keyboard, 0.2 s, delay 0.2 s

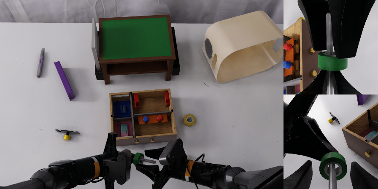R 10 878 232, -88 37 30, 44 37 82, 49. L -33 889 242, 69 63 36, -6 54 -84, 7. Camera 972, 0 89 45, 100 0 0

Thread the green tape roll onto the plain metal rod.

R> d18 r7 s5 L> x7
